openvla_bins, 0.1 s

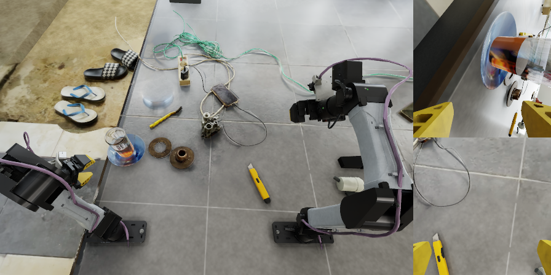R 336 -75 754, -9 7 99, 99 -7 9, 94. L -429 112 849, 54 -21 82, 38 -81 -45, 60. Camera 861, 2 -53 -85

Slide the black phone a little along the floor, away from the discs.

121 124 137 131 125 125 255 128 128 128 128 128 128 162
